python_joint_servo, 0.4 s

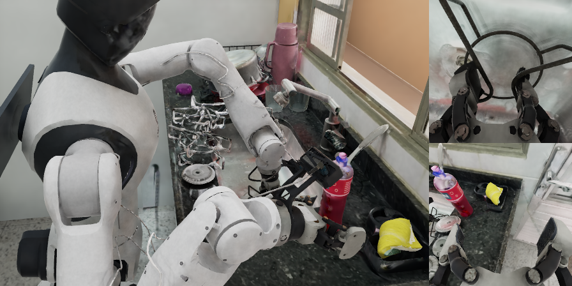R joints -82 -42 120 -131 -25 1 64, 454 -340 421, 91 27 -31, 29 -96 1, 120. L joints 161 86 -118 -72 -84 30 -19, 498 154 53, 19 9 -98, 16 -99 -5, 54. Camera 150 -827 906, 13 84 -52, 99 -15 0
right.servo_j([-1.435, -0.726, 2.094, -2.280, -0.438, 0.019, 1.118])
right.gripper.move(0.120)
left.servo_j([2.802, 1.503, -2.054, -1.256, -1.471, 0.525, -0.323])
left.gripper.move(0.054)

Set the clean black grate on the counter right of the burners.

left.servo_j([2.555, 1.477, -2.055, -1.489, -1.358, 0.450, -0.406])
left.gripper.move(0.014)
